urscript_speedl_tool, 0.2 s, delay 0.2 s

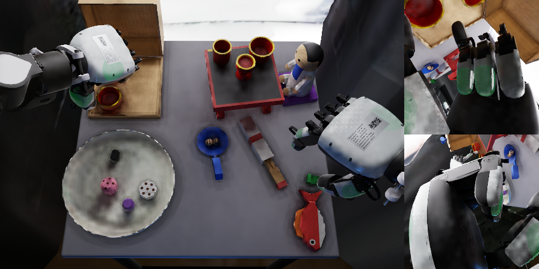R 173 573 215, -69 69 -20, 55 33 -76, 50, tips 36 107 76, 38 33 83, 11 74 12, 24 73 -4, 37 72 -19. L -178 649 389, 24 94 -24, 72 0 70, 55, tips 49 -114 62, 49 -34 66, 29 -76 1, 46 -71 -7, 57 -73 -27. Camera 702, 0 91 41, 100 0 0

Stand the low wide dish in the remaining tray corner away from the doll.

speedl(in_tool([0.000, 0.000, 0.000, 0.00, 0.00, 0.00]), a=5) # right
rq_move(103) # right
set_thumb([0.000, 0.000, 0.000]) # right
set_index([0.000, 0.000, 0.000]) # right
set_middle([0.000, 0.000, 0.000]) # right
set_ring([0.000, 0.000, 0.000]) # right
set_little([0.000, 0.000, 0.000]) # right
speedl(in_tool([0.017, -0.002, 0.043, 0.00, 0.00, 0.01]), a=5) # left
rq_move(94) # left
set_thumb([0.000, 0.000, 0.000]) # left
set_index([0.000, 0.000, 0.000]) # left
set_middle([0.000, 0.000, 0.000]) # left
set_ring([0.000, 0.000, 0.000]) # left
set_little([0.000, 0.000, 0.000]) # left
